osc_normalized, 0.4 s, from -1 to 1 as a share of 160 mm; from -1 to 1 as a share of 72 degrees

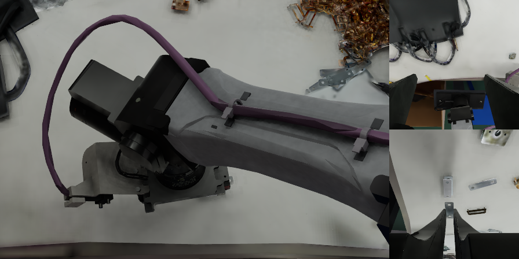R 176 -13 45, 0 -3 -100, 99 16 -1, 9. L 270 305 306, 44 0 -90, 2 -100 1, 87. Camera 0 -2 703, 35 2 -94, 0 -100 -2

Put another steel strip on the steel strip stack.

[0.012, 0.022, -0.078, 0.002, -0.002, 0.001, 1.00, 0.000, 0.000, 0.000, 0.000, 0.000, 0.000, -1.00]
